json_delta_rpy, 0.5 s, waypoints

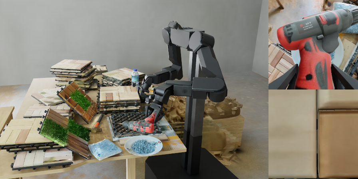R 252 -202 66, 38 -9 -92, -23 -97 0, 100. L 417 396 187, 50 23 -83, 42 -91 1, 57. Camera 984 1687 878, -32 -88 -34, -94 34 0

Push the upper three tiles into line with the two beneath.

{"right": {"position": {"x": 17.6, "y": -7.9, "z": 3.4}, "rotation": {"roll": -0.1, "pitch": -1.2, "yaw": 0.2}}, "left": {"position": {"x": -0.1, "y": -0.1, "z": -0.3}, "grip": 0.16}}
